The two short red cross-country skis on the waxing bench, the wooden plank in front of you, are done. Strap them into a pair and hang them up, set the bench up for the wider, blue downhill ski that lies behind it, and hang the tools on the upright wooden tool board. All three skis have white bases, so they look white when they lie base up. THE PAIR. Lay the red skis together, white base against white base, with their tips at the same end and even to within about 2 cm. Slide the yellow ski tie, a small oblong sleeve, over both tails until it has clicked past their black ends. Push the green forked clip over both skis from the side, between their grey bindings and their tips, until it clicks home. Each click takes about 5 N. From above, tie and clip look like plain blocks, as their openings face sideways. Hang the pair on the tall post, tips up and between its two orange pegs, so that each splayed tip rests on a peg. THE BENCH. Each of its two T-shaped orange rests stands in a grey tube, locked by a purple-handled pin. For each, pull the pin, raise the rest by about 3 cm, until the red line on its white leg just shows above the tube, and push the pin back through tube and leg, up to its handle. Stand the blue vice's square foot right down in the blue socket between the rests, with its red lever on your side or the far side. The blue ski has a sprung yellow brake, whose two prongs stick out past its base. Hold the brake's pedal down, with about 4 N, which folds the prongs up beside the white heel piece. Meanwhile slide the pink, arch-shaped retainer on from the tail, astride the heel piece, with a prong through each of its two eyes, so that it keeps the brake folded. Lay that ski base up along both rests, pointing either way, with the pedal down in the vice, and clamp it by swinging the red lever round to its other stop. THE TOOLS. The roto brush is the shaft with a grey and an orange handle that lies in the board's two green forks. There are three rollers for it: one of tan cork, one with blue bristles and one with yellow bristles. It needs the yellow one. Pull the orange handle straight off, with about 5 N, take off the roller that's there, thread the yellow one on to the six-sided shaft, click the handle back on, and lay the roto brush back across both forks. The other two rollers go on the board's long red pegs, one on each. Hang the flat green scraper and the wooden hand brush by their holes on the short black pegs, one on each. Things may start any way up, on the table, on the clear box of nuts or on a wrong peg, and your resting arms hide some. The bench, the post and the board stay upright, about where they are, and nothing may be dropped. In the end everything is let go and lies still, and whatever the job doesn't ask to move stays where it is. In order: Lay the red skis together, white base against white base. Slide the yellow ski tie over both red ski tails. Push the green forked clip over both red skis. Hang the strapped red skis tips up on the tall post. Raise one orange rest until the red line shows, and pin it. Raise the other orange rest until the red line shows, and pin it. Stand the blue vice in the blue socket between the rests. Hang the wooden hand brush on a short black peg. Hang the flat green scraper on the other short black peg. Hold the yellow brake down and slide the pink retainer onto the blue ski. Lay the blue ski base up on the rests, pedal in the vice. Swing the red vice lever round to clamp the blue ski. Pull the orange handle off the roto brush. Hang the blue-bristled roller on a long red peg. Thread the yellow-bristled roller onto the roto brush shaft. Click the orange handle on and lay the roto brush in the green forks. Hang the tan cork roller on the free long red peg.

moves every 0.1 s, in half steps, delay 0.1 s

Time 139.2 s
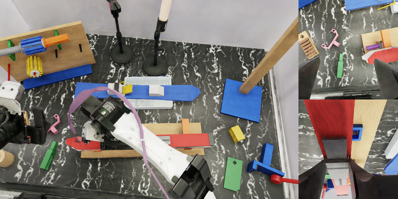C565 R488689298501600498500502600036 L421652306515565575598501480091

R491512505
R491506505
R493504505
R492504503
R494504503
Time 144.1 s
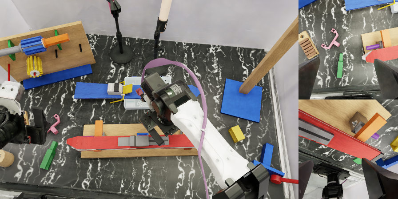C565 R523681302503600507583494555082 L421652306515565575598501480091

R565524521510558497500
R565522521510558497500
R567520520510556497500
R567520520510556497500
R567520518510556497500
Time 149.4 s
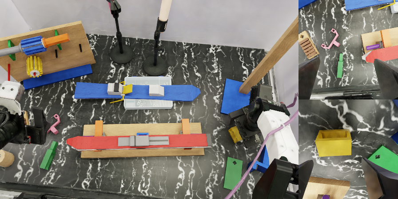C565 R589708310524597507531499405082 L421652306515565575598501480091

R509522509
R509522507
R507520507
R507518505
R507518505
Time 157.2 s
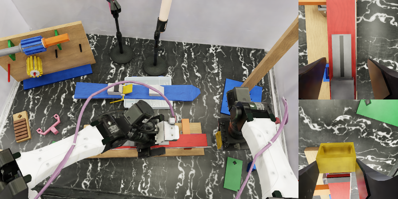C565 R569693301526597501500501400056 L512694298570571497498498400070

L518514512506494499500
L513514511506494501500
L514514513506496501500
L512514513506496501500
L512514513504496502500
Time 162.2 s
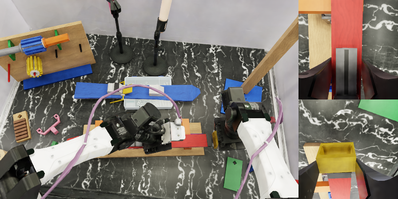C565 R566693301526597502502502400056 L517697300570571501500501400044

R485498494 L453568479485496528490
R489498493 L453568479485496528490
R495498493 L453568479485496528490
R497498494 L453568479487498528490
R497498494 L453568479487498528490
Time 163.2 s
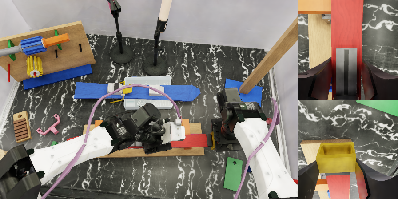C565 R564694300526597500500500400056 L517697300570571501500501400044

R500498502 L453568479485498528490
R500498504 L453568479485498528490
R500498504 L453568479485496528490
R500498504 L453568479485496528490
R500498504 L453568479485496528490
R500498504 L453568479487498528490
R500498504 L453568479487498528490
R500498504 L453568479485498528490
L453568479485496528490
L453568479485496528490
L453568479485496528490
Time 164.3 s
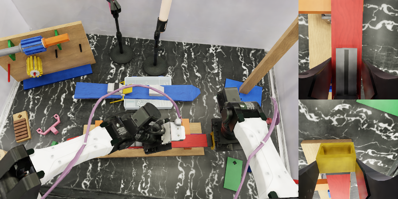C565 R563693301526597500500500400056 L517697300570571501500501400044

L453568479487498528490
R494498501 L453568479487498528490
R488498501 L453568479485498528490
R484500500 L453568479485496528490
R482500498 L453568479485496528490
R483502496 L453568479485496528490
R488500497 L453568479487498528490
R492498497 L453568479487498528490
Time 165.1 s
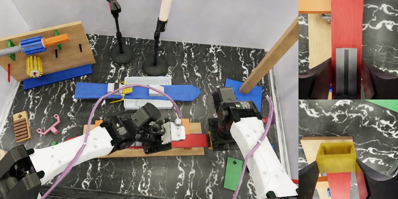C565 R561693301526596501501501400056 L517697300570571501500501400044

L453568479485498528490
L453568479485496528490
L453568479485496528490
L453568479485496528490
L453568479487498528490
L453568479487498528490
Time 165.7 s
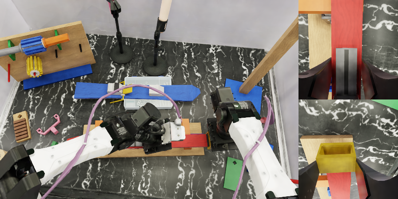C565 R560693301526596501501501400056 L517697300570571501500501400044

R494500499 L453568479485498528490
R488500499500500502490 L453568479485496528490
R482500498500500504490 L453568479485496528490
R476500499 L453568479485496528490
R472500499501498508490 L453568479487498528490
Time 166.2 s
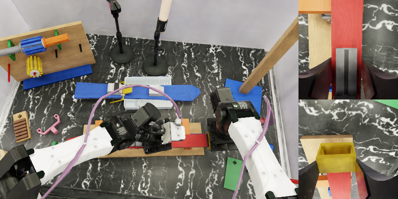C565 R560693301527596501499501400056 L517697300570571501500501400044

R466500500501498510490 L453568479487498528490
R466500500501498512490 L453568479487498528490
R462500500501498510490 L453568479485496528490
R458500501501498510490 L453568479485496528490
R456500501501498508490 L453568479485498528490
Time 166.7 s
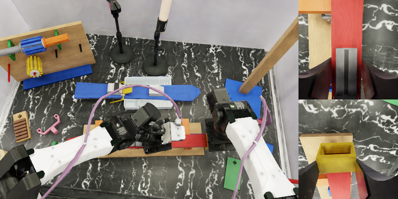C565 R558693301527596501499501400056 L517697300570571501501501400044

R468500502501498508490 L453568479487498528490
R472500501500500504490 L453568479487498528490
R474500501 L453568479485498528490
R478500501 L453568479485498528490
R476500501500500500490 L453568479485498528490
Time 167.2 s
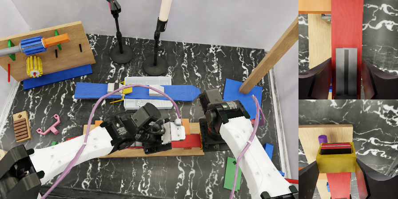C565 R553693301526597501500501400056 L517697300570571501501501400044

R476500501 L453568479485496528490
R476498501500500498490 L453568479485496528490
R478500499 L453568479485498528490
R482502498 L453568479487498528490
R482502498 L453568479487498528490
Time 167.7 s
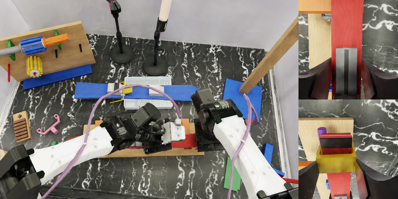C565 R549693301526596501500501400056 L517697300570571501501501400044

R484502500 L453568479485498528490
R488502499 L453568479485498528490
R494502499 L453568479485498528490
L453568479485498528490
L453568479485498528490
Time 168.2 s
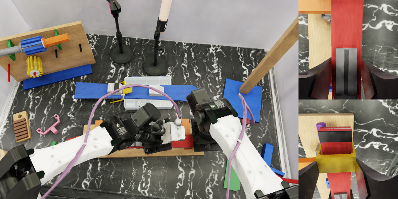C565 R546693301526596501500501400056 L517697300570571501501501400044

L453568479485498528490
L453568479485498528490
L453568479485498528490
L453568479485498528490
R500502500500500500524 L470544485492498517524
R500502500500500500524 L487518493497500508524
R500502500500500500523 L500500500500500500523
L502494500
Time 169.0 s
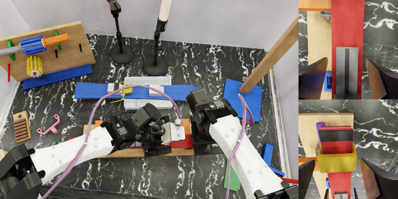C565 R546693301526596501500501400078 L516698300569572501501500400066

L502494500
R498494498 L496488498
R496486498 L490482499
R490464499 L473466497
R486444500 L457450497
R486436498 L436426499498498502500
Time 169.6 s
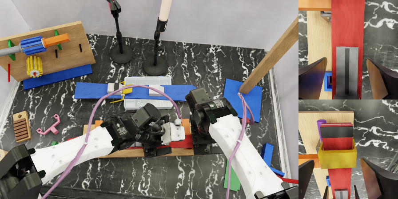C565 R545690301526596502500502400079 L516698300569572501501500400067

R487438489 L414408508496496504500
R494464485492502499500 L407412515491488513500
R500484482492502497500 L412416520488484518500
R504498483492502497500 L425430515486484518500
R505502487494502499500 L414446506482480522500
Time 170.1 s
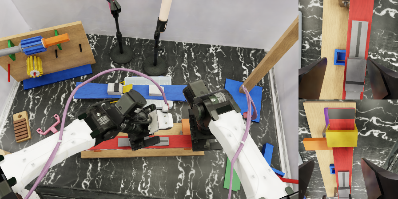C565 R542681302526597503500504400079 L504684305566575505509499400067

R503502494 L400460502479474527500
R502502496 L407466497479476525500
L400468492479472525500
L397472482478470523500
L403476479480472520500
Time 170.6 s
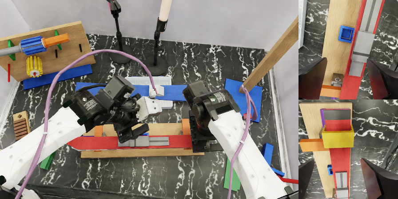C565 R543681301526596501500502400079 L491680308555583505522491403067

L398476476482468518500
L394478474482468516500
L396482472482468516500
L390490469482466518500
L385500463480466520500
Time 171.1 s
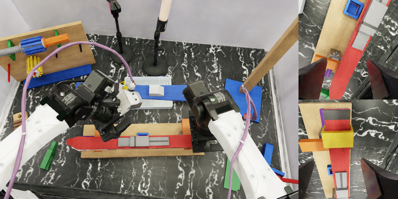C565 R543681300526596501500501400079 L475676308546588508541487410067

L383504461478466521500
L381500464480466522500
L383496465480468522500
L385496465481468524500
L385498465479468527500
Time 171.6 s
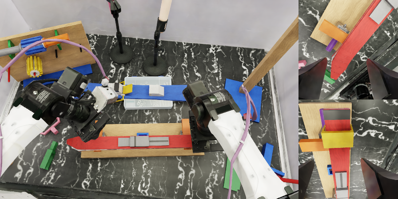C565 R543681300526596501500501400079 L456675306536593510559486421067

L383500463479468527500
L393500464479470527500
L393506466479470527500
L394512468479468527500
L408514469480472522500
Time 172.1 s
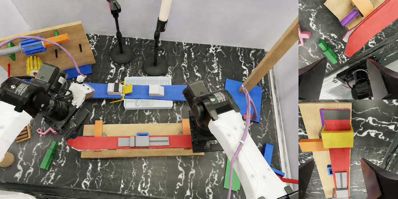C565 R543681300526596501500501400079 L438675306522597509576489435067

L412532470478470523472
L418546471477470523472
L425552475478470521480
L431564482482470518500
L440574489486470516500
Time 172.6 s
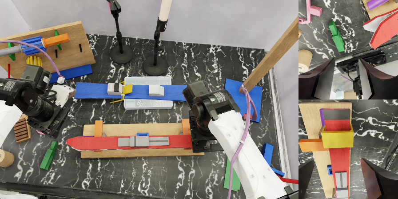C565 R543681300526596501500501400079 L423681305509600504587494451039

L446582490487470514500
L459562493491476511500
L469556494495480509500
L477550495497484506500
L480550488495486505500
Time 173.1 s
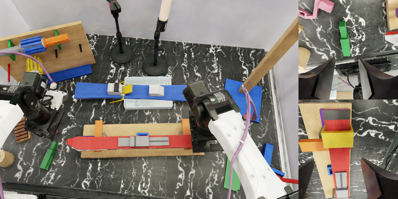C565 R543681300526596501500501400079 L416693305503600501593498464039

L482546486493486505500
L484540488494488503500
L486532486492490503500
L488528483492492503500
L490526483492494503500
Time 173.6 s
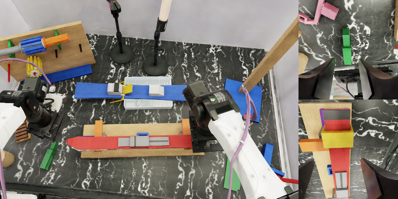C565 R543681300526596501500501400079 L414700306501600503595500469039

L491528479490496503500
L491528479490496501500
L491526479490496501500
L493520479490496501500
L493514477490496501500
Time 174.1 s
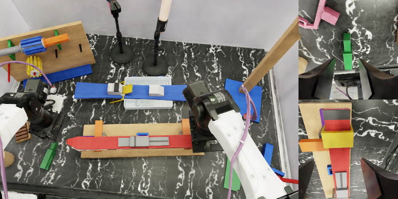C565 R543681300526596501500501400079 L414703306501600503595500469039

L493510477490496501500
L493510475488496501500
L493508475488496501500
L493508475488496501500
L493508475488496501500
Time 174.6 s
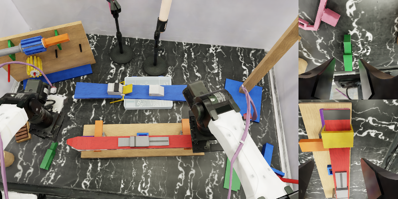C565 R543681300526596501500501400079 L414704306501600503595500469039

L495504478490498501500
L496502484494498501500
L499500490
L499498494
hold
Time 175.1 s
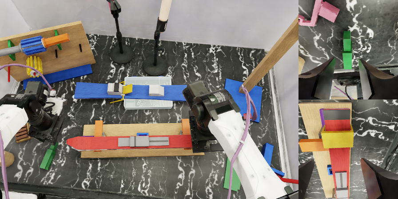C565 R543681300526596501500501400079 L413705304501600499596499471039

hold
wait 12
L500508504
L500518504
L500538504500498502500
L500550502
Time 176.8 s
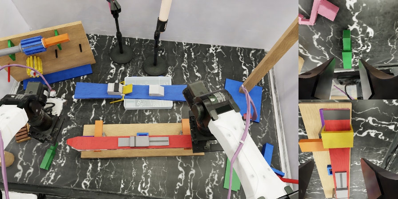C565 R543681300526596501500501400079 L413706303501600499596499471039

L499546506
L499546510
L501544510
L501544508
L500540504
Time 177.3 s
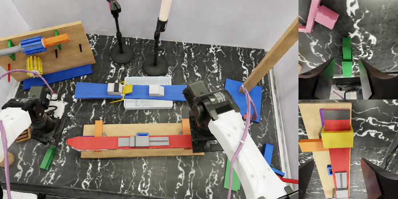C565 R543681300526596501500501400079 L413712303500600499596500472039

L501536506
L503536506
L502536504
L502536502
L500530502
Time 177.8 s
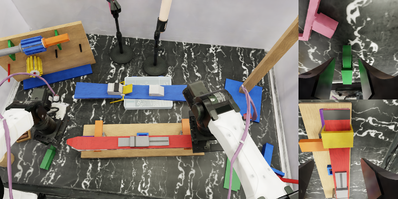C565 R543681300526596501500501400079 L413716303500600500596500472039

L500522502
L500518502
L502516500
L502516498
L502516498
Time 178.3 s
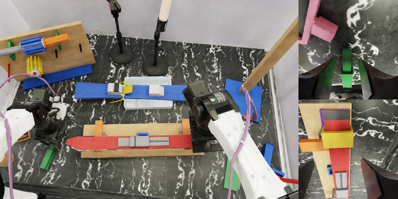C565 R543681300526596501500501400079 L413717304500600500596500472039

L500516498
L500510498
L500504500
hold
hold
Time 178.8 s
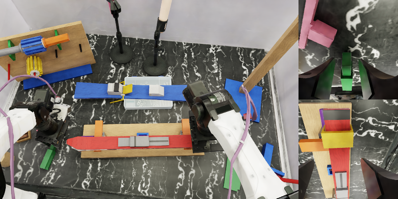C565 R543681300526596501500501400079 L413719303500600499596500472039

hold
hold
L500500500502498500460
L500498500502498500460
L500500500500500500475
L502498500500500498487
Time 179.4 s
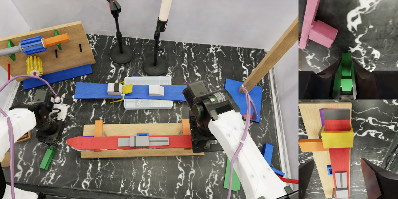C565 R543681300526596501500501400079 L412719303499600499596500473013

L502498500500500498487
L502498500500500498487
R501496494499494494500 L502480500
R501492488501488490500 L502460500
R502486480500480484500 L507432509
R503482473501472476500 L512404521502498498490
R507480473501472476500 L515406526506498497490
R513476472501470476500 L521406524504496496490
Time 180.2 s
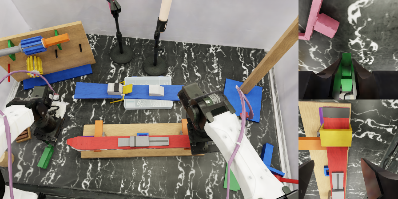C565 R541681299531595503506501400079 L413713305499600499596500473014

R519472474503470475500 L530410513498496496490
R521468473505466473500 L538402516495496495490
R517470476505472477500 L532422514495496495490
R518470480505472477500 L535428506491494495490
R520472484505472477500 L538432498485492496490
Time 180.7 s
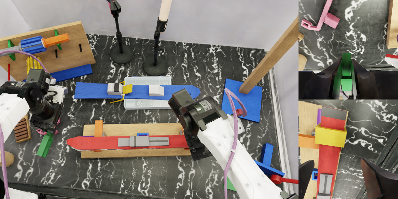C565 R541680296540591509521500402079 L417697312501600503597500476014

R520472484505468475500 L546420501485492496490
R518472486506472479500 L538434502492494497490
R519472490507470477500 L546438497490492497490
R521472493509468477500 L556444493486490500490
R522474495509466475500 L569438502486488500490
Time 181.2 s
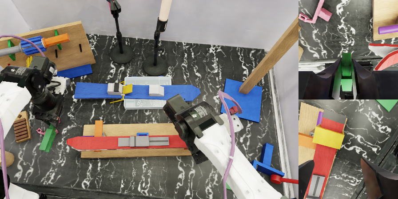C565 R542678294547587515534498406079 L423686314502600499598498480014

R518474502511464475500 L580448515490486499490
R518474512513462474500 L580462517490484501490
R514476516515462476500 L581474521490482501490
R515478522515462476500 L578480533496484500490
R515478524517462476500 L575482542504486498490
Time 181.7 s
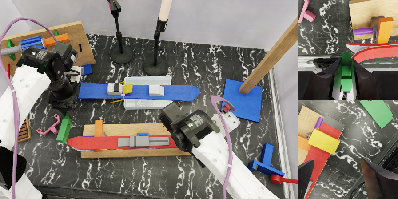C565 R545678293553581525551493414079 L439679320501600497599498486014

R513480529517462476500 L570480550510486497490
R509478525516470482500 L550482534508490497490
R509478529516470482500 L551484538509490495490
R510478531518470480500 L553488542511492495490
R512482531518466478500 L565488557515492494490
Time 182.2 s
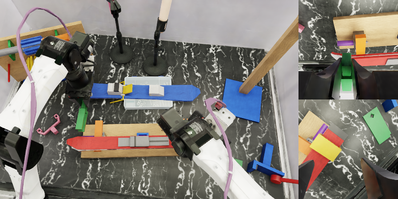C565 R547679295556575536564489424079 L450678329504600502600497492014

R507478527516472482500 L551490542511494495490
R507476529516470482500 L551510536506494497490
R508476531518468478500 L548528533502492500490
R509480529517466476500 L553534538502492500490
R507476529517466474500 L550556528496494502490
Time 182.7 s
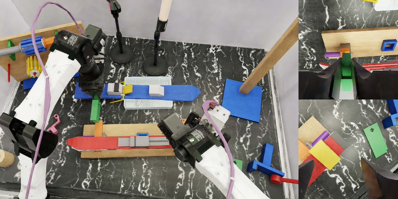C565 R549680297556568546574483435079 L460680338506600508600494496014

R506472534519466474500 L540568517491496507490
R504468534519468474500 L529574511487496508490
R502466532519464470500 L524570499491496507490
R500464530520460465500 L520564486493496507490
R495460529519458459500 L515536470
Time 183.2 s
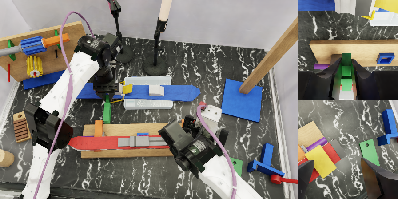C565 R551682299555560558582472450079 L466696340501600498600499500014

R491456527521458457500 L514504468
R481448526521460457500 L514472484513500494490
R477448523521462457500 L512450501519500492490
R470444518523464457500 L512450513519500492490
R467444514523466457500 L507464507514502496490
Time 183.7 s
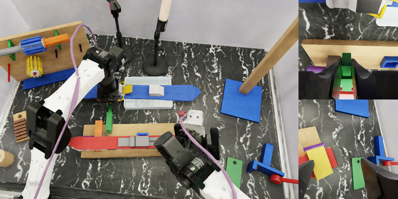C565 R549681300550546574584453473079 L467702334499600494600501500014

R459442509523468457500 L504474504508502499490
R452440506523470457500 L502476500508502499490
R444440501523470457500 L504476500506502499490
R439442493523472459500 L502478500506502497490
R430446486523474459500 L502482500
